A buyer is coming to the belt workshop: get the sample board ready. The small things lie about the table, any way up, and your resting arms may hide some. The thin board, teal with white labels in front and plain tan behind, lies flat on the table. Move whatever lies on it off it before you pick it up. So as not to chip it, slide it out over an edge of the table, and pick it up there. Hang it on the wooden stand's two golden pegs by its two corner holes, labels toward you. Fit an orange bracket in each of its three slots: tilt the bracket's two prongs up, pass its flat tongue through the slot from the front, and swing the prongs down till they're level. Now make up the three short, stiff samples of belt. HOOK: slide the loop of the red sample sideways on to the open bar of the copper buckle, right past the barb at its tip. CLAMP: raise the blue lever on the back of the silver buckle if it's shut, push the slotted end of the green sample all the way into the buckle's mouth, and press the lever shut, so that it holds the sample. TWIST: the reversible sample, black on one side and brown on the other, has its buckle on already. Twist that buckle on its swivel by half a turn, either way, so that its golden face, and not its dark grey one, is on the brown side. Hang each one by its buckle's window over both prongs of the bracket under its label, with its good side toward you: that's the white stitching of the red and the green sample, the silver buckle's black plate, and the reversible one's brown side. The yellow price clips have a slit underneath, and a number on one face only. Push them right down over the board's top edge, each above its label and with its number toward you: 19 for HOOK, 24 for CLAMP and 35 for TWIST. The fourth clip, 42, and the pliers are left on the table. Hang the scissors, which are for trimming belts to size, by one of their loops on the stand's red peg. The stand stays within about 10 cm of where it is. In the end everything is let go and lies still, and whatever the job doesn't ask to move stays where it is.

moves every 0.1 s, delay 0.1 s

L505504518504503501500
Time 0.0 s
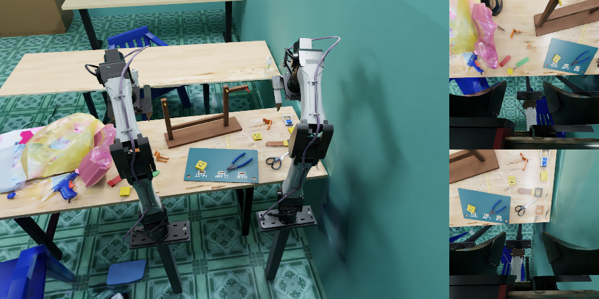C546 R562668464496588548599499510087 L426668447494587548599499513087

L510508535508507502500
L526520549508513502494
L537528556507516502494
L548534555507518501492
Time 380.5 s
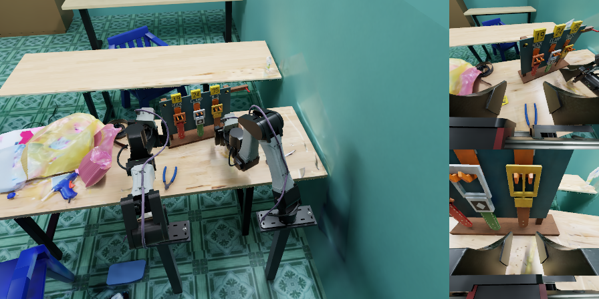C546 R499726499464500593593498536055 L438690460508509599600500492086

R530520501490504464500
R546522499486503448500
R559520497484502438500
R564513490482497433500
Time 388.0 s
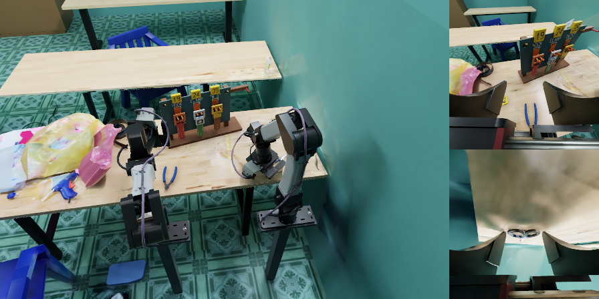C546 R556745460520596517435500576081 L438690460508509599600500492087

R500500501500500501483
R500500501500500501488
R500500501500500501488
R500500501500500501488
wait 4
R501486497499500500490
R502473493498500499490
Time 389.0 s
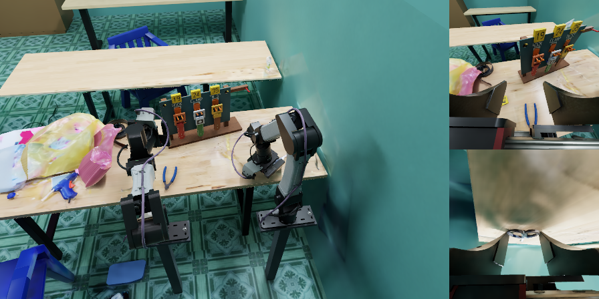C546 R556745460520596517435500576071 L438690460508509599600500492087

R500462498500500500490
R497453510505500502490
R495463515508502504490
R494477514509505505490
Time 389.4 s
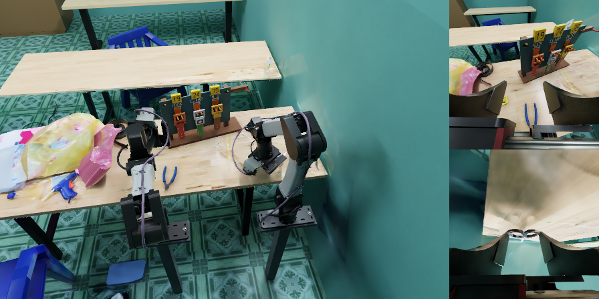C546 R556737460520597517435500576071 L438690460508509599600500492087

R491483524516514510490
R487480539525522516490
R480473555533531527490
R475466567539538535490
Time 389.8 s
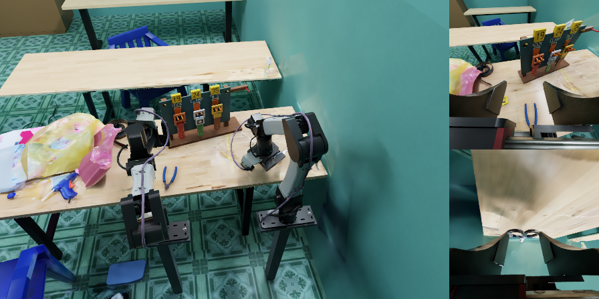C546 R554735462516596522444490582071 L438690460508509599600500492087

R472457572542541540490
R471449575544541543490
R470441574543539546490
R470434574543538549490
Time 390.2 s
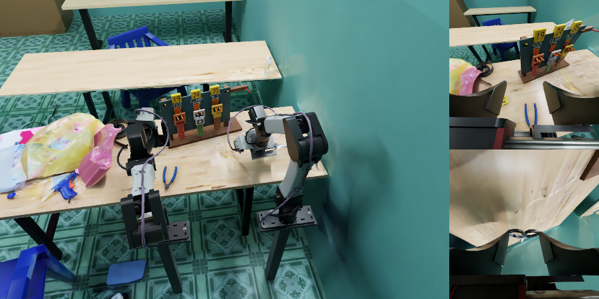C546 R548730475500589545485456588071 L438690460508509599600500492087

R469424573543535552490
R468417571543532554490
R468409567542528556490
R468400564542524558490
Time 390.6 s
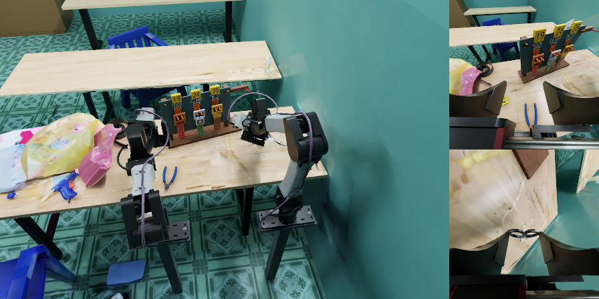C546 R541721488487572568536439571071 L438690460508509599600500492087

R471395558541520557490
R474390552541517554490
R479402541534513544490
R483413532529509536490
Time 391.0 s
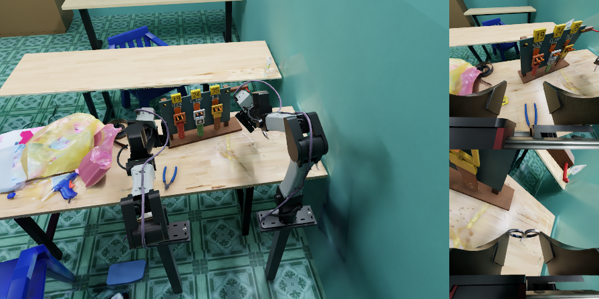C546 R534708499479548585575452546071 L438690460508509599600500492087

R488426524524505525490
R491435519521503518490
R493439517520501513490
R494440516520500510490
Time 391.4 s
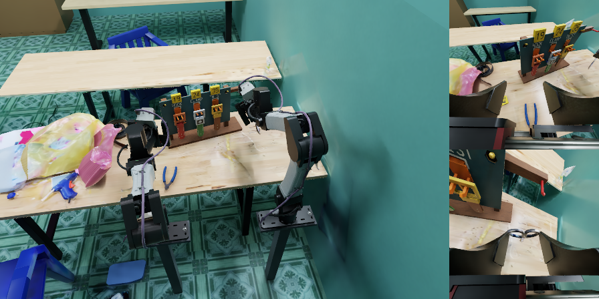C546 R532703502478540589586464537071 L438690460508509599600500492087

R491446522519500509490
R488452528518500508490
R487456532517500506490
R487467532513500505490
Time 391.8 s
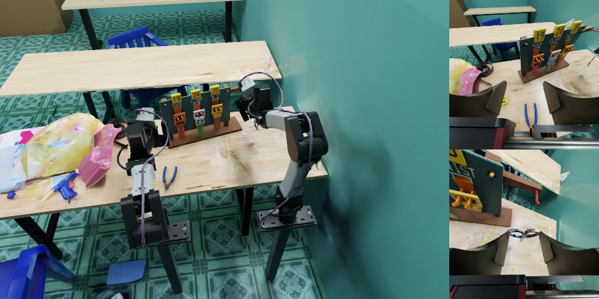C546 R531698505477534591587466535071 L438690460508509599600500492087

R490476525510500504490
R493477518510500504490
R494476514511500504490
R494475513511500504490
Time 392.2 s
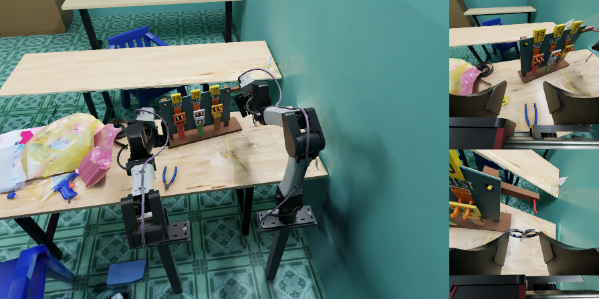C546 R530697509477533591587466535071 L438690460508509599600500492087

R494475513511500504490
R494476513510500504490
R495477512510500503490
R495480510509500503490
R496485507507500502490
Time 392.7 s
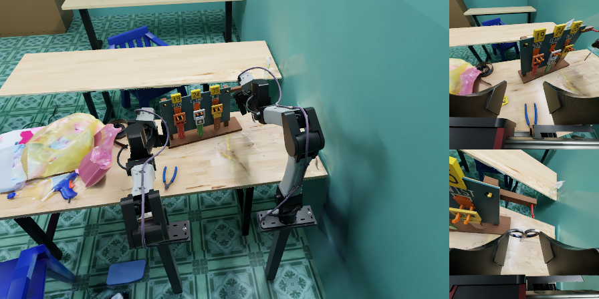C546 R529694511476529593588466533071 L438690460508509599600500492087

R497490504505500501490
R498494502
R499497501
hold
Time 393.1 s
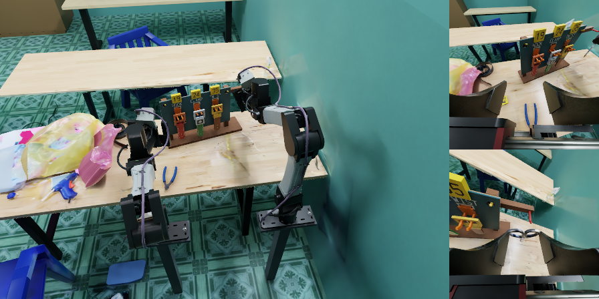C546 R528691512476523594589466532071 L438690460508509599600500492087

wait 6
R500501501
R499501504
R498502506
R497502508
